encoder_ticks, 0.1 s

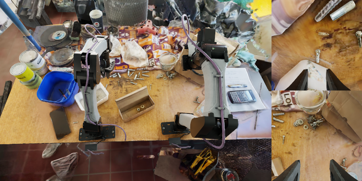R joints -9 66 79 -75 -4 -8, 250 -257 275, 47 0 -88, 0 -100 1, 37. L joints -10 125 99 -82 -3 9, 343 180 72, -28 10 -96, -32 -95 0, 23. Camera -179 25 874, 45 -3 -89, -7 -100 0
1942,2801,2944,1195,2002,1955,37,1936,3467,3180,1117,2016,2148,23

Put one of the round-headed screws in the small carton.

1942,2801,2944,1195,2002,1955,38,1935,3490,3166,1115,2010,2153,24
